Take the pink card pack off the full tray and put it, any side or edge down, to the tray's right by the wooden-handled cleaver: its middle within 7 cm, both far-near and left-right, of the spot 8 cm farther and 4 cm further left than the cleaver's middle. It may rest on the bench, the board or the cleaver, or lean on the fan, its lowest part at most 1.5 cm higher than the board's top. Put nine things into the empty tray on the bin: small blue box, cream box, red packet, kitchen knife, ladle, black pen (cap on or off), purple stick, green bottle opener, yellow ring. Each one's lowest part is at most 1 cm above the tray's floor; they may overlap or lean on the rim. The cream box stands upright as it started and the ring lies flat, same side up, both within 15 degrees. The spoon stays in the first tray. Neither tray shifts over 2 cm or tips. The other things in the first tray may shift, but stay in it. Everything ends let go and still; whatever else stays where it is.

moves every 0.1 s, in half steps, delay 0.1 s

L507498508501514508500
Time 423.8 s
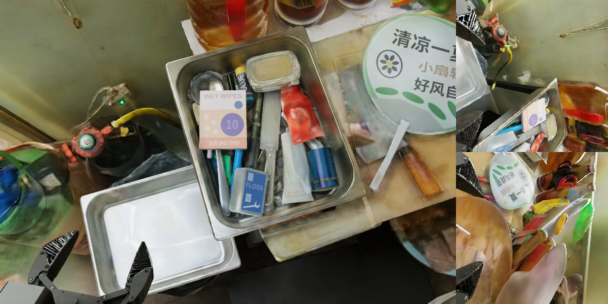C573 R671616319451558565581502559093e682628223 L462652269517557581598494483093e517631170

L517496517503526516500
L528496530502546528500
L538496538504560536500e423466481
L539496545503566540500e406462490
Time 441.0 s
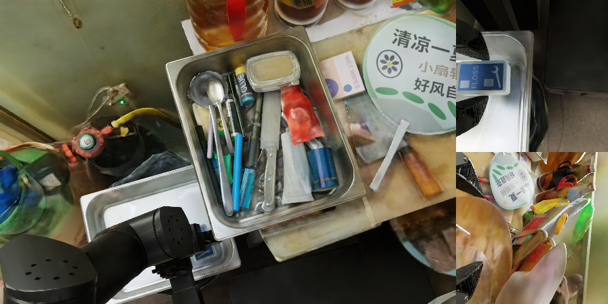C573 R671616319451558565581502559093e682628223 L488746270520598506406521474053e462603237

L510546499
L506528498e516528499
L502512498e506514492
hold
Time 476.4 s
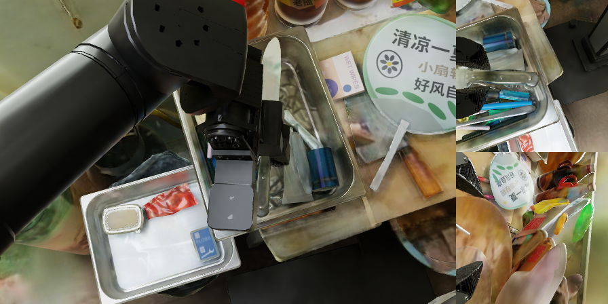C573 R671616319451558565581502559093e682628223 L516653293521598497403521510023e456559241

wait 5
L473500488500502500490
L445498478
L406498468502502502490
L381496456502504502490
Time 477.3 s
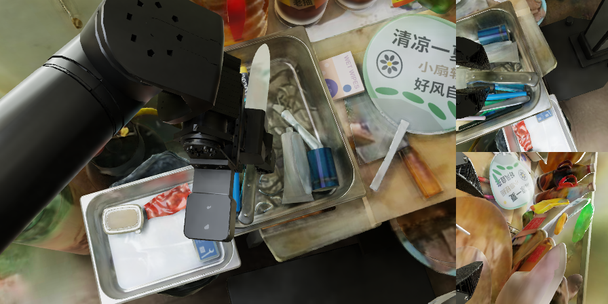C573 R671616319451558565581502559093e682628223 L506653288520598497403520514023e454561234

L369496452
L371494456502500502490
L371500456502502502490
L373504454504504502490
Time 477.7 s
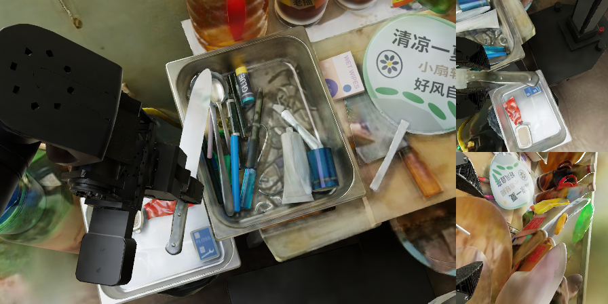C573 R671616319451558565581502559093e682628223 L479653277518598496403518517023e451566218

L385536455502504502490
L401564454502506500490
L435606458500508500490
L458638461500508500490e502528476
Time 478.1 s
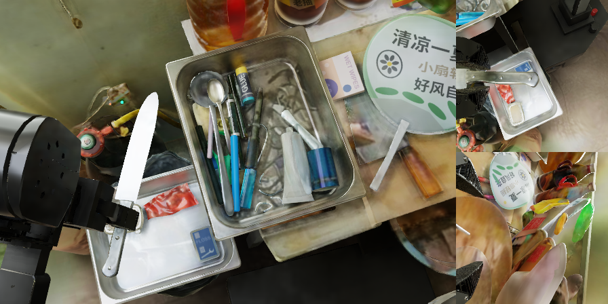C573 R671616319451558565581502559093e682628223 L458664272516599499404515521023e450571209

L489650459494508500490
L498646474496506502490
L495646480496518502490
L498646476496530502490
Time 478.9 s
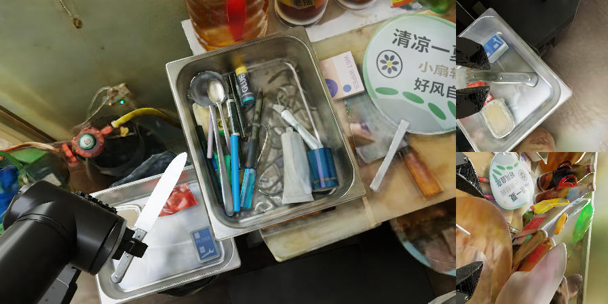C573 R671616319451558565581502559093e682628223 L456718268513599495414514549023e453581228

L493604484496528504490
L495580484496520504490
L498564494498510500490
L500560498
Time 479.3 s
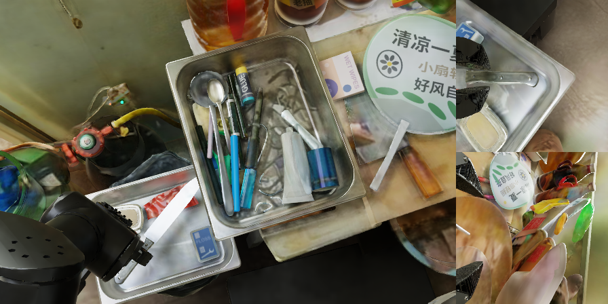C573 R671616319451558565581502559093e682628223 L455739265511599492423514562023e460595242

L500558498
L504558498
L504554498
L504552500
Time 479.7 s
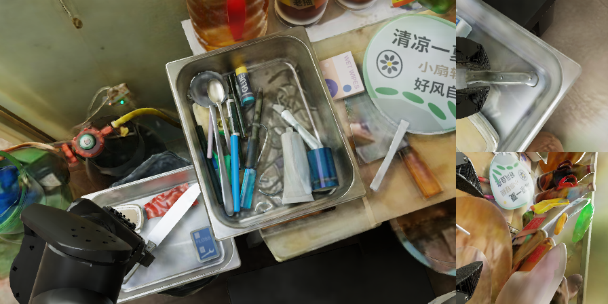C573 R671616319451558565581502559093e682628223 L455750265511599491423514562023e466605244

L504532500
L504514500
hold
L504502502
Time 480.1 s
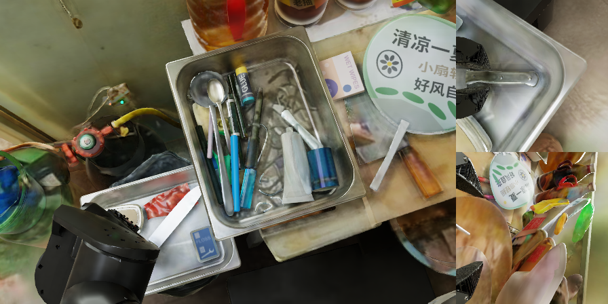C573 R671616319451558565581502559093e682628223 L454754265511599491423514562023e470610245

L506502502
L506500502
L506500502
L504500502
hold
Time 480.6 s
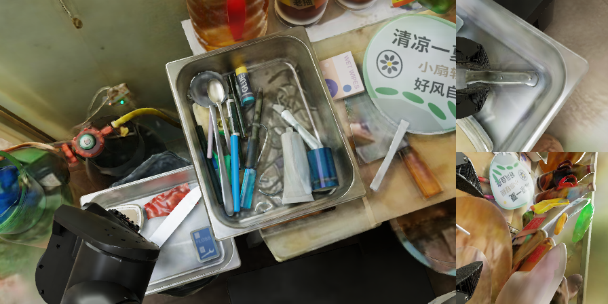C573 R671616319451558565581502559093e682628223 L455754265511599491423514563023e470610245

hold
L502500502500502500514
L502500502500502500509
L502500502500500500507
L502502500
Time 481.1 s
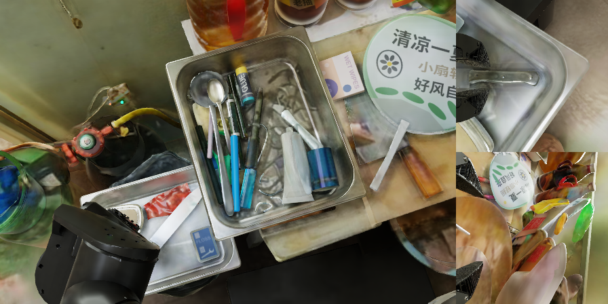C573 R671616319451558565581502559093e682628223 L455754265511599491423514563031e470610245

hold
hold
L504502498
L504470498
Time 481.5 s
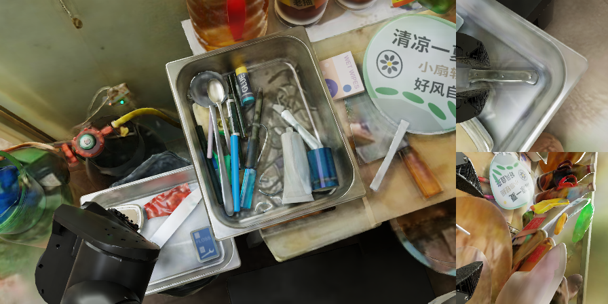C573 R671616319451558565581502559093e682628223 L455754265511599491423514563031e468607244

L504438500
L495396508502496500500
L497374510504492500500
L499362516504490500500
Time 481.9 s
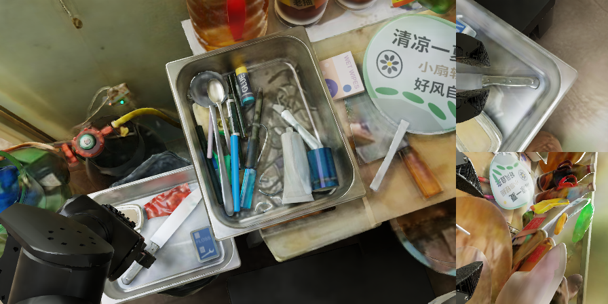C573 R671616319451558565581502559093e682628223 L455736265510599491422514561031e460593240

L501362518504490500500
L504362530506490500481
L506364532506488500481
L511366545510476501485
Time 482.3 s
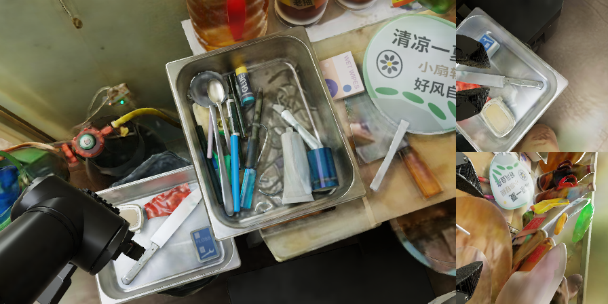C573 R671616319451558565581502559093e682628223 L454712268510599493418512555022e452577229

L513368551514464503494e490464433
L514368559514464503500e495474450
L512370559512468503500
L516372563512468503500
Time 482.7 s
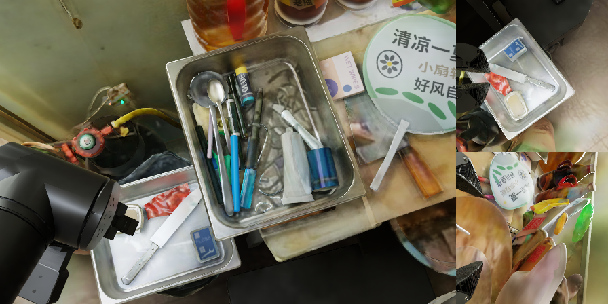C573 R671616319451558565581502559093e682628223 L457683277508600502406507532012e450569217

L518370567514466505500
L529378572514464505500
L541388577514460505500
L561416580512462507500
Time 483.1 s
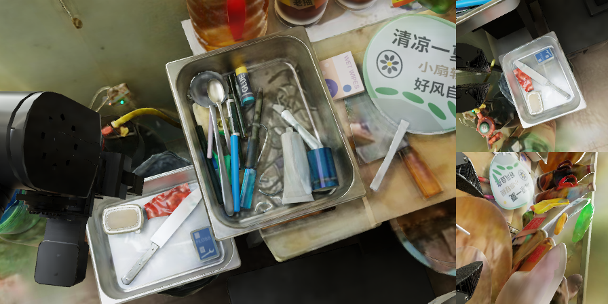C573 R671616319451558565581502559093e682628223 L464662288505599510401504509012e450565217

L579438583512462507500
L598472572508464505500
L608492567508466505500
L597512552506472504500
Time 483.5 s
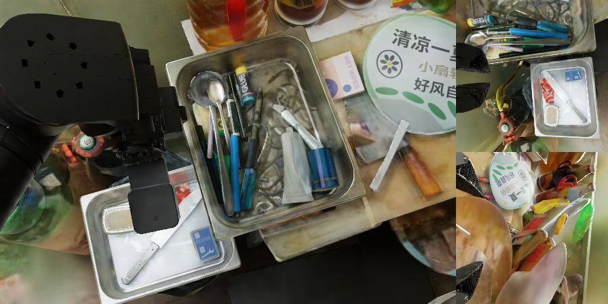C573 R671616319451558565581502559093e682628223 L483650307496598520403501476012e452559227

L584520541504474504500
L568536534502486502500
L562548528
L543554519
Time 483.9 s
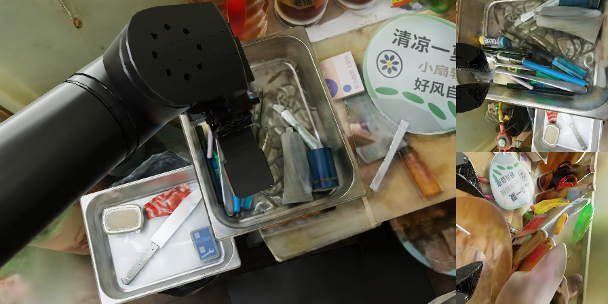C573 R671616319451558565581502559093e682628223 L497656315493597522406501465012e456557239

L531552516
L515532509
L506512502
hold
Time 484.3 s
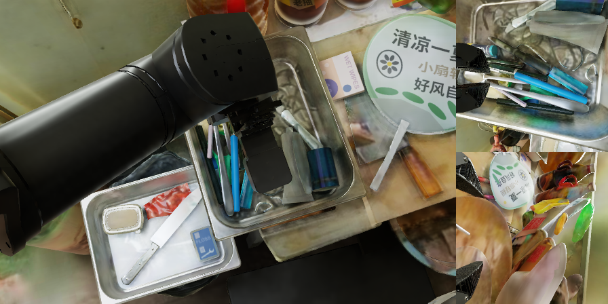C573 R671616319451558565581502559093e682628223 L501663317493598521406500466012e459558248

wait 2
L498516506497506510500
L495534512493512520500
L497538510493512520500
L498534506493510516500
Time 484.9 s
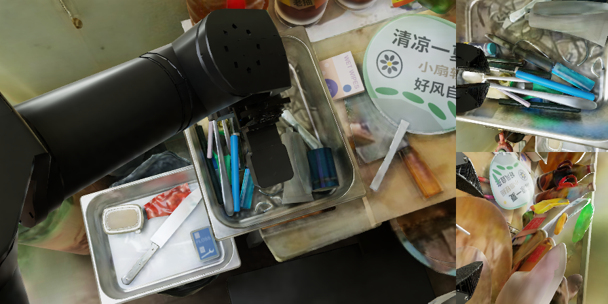C573 R671616319451558565581502559093e682628223 L501667319485597519405490472012e462558253

L496528502495506510500
L496524502
L496522500
L496520502
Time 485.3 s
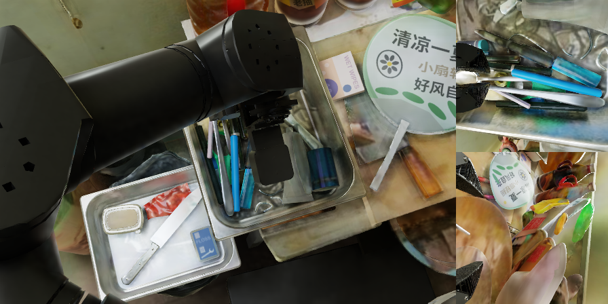C573 R671616319451558565581502559093e682628223 L501672320481597518404486474012e466559258

L498514500
L498506498
hold
hold
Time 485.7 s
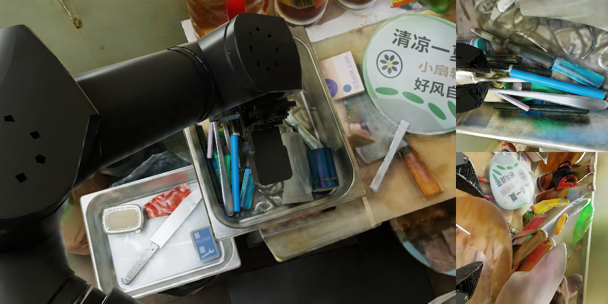C573 R671616319451558565581502559093e682628223 L501673321481597518404486474012e466560259

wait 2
L498502500500500500487
L498502500500500500487
L498500500500500500491
L498500500500500500491
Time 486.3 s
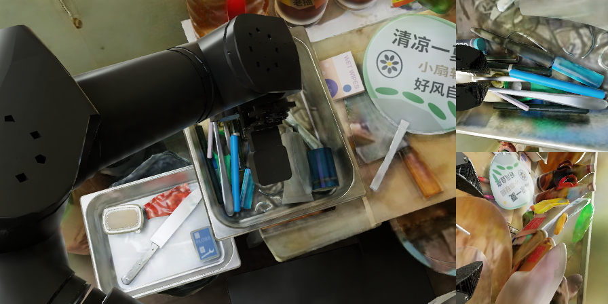C573 R671616319451558565581502559093e682628223 L501674321481597518404486474009e466560259

L498500500500500500491
L500494500505496484491
L502488500510494469491
L506482502510488463491
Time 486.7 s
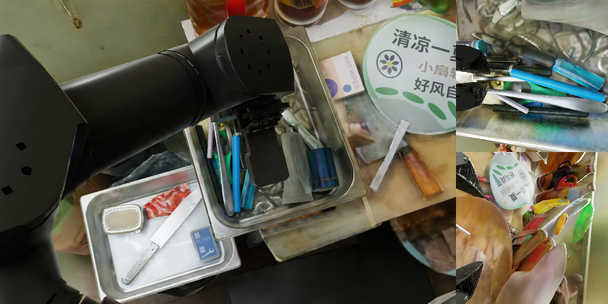C573 R671616319451558565581502559093e682628223 L501673321492597521404498473009e463561254

L514480505510486463491
L524480508508486466491
L528482508506486470491
L537482512503492484491
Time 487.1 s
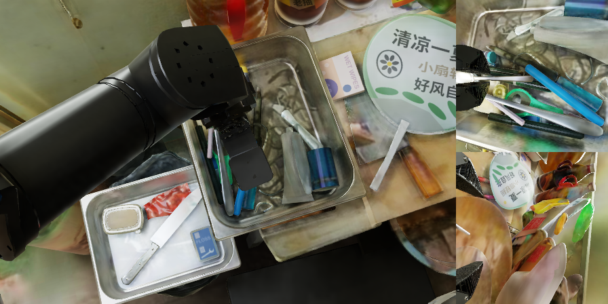C573 R671616319451558565581502559093e682628223 L506669322513596527409522464009e458562246

L539482515
L547480515
L545482515
L528490508
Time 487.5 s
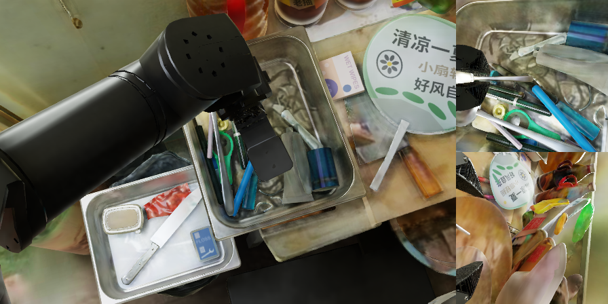C573 R671616319451558565581502559093e682628223 L513666325514595527410524463009e459562247

L512496503
hold
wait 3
L523504510492500495491
L545510517484500493491
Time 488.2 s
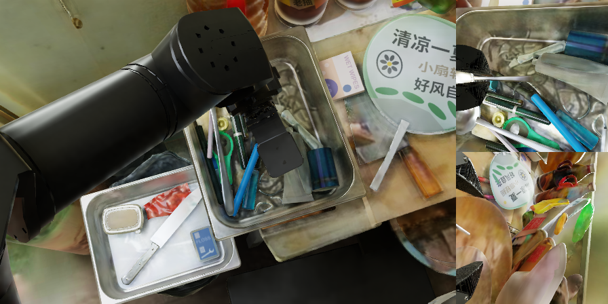C573 R671616319451558565581502559093e682628223 L516666325515596525411524462009e461562252

L556514526481502491491
L558516526477502488491
L543518525484500493491
L527518520494500498492
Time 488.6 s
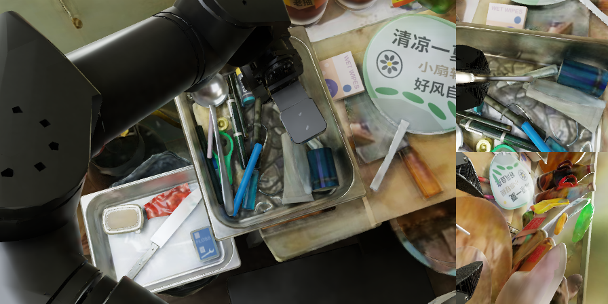C573 R671616319451558565581502559093e682628223 L527669330522597512412525459009e469563263

L518524507
L516526505
L512528505
L508528505
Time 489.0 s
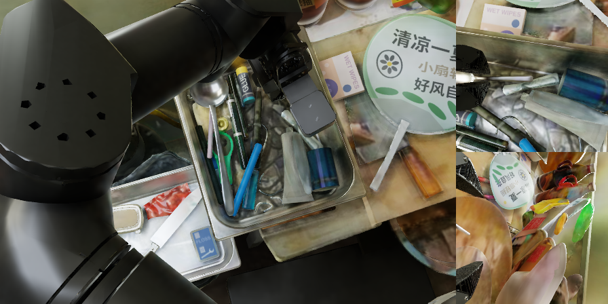C573 R671616319451558565581502559093e682628223 L530673331522597510412525459009e472565267

L502518502
L500508500
hold
hold
